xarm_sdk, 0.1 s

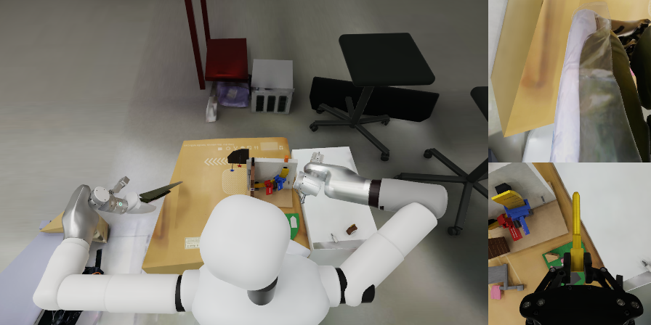R 412 -215 206, 42 -13 -90, -42 -91 -6, 15. L 384 417 113, 19 -48 -86, 19 -84 51, 70. Camera -160 33 1250, 56 -1 -83, -4 -100 -1
right.set_servo_cartesian([412.2, -214.6, 205.8, -176.0, -26.2, -26.6])
right.set_gripper_position(186)
left.set_servo_cartesian([383.7, 417.4, 113.1, 149.2, -3.9, 15.4])
left.set_gripper_position(850)

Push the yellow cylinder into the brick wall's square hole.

right.set_servo_cartesian([397.4, -183.7, 210.0, -176.2, -27.0, -24.9])
right.set_gripper_position(0)
left.set_servo_cartesian([383.8, 417.6, 113.0, 149.2, -3.8, 15.5])
